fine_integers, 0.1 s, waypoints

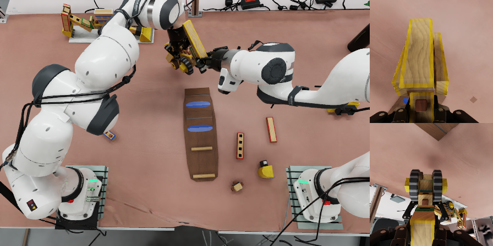R 457 -17 327, 57 49 -66, -64 76 1, 32. L 561 66 195, -16 -12 -98, 62 -78 -1, 32. Camera -49 27 1057, 31 3 -95, 0 -100 -3
45676,-1729,32701,-7908,21790,3698,3195,56119,6578,19480,28968,10066,-2986,3228

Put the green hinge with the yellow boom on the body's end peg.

44735,-2733,32901,-7988,21897,3479,40,55944,6625,19383,28857,10067,-2980,5
